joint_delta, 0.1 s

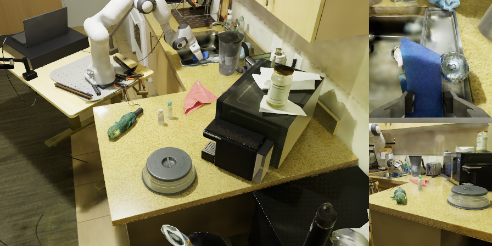R joints 69 52 -1 -104 0 181 51, 260 649 30, 17 39 -90, 89 -45 -3, 37. Camera 1673 -1083 1240, -51 58 -64, 75 67 0

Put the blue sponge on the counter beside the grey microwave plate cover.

R485416507437503478496495
